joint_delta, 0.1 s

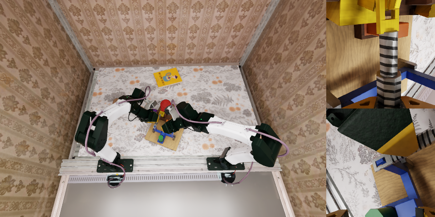R joints 53 76 47 -15 -20 22, 178 19 151, 14 74 -66, 67 -56 -49, 47. L joints -25 92 56 -41 45 -12, 229 74 106, -15 -70 -69, -24 -65 72, 14. Camera -169 16 958, 49 2 -87, -1 -100 -3

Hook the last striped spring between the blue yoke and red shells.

R500500500500500500501 L495487480527490502496
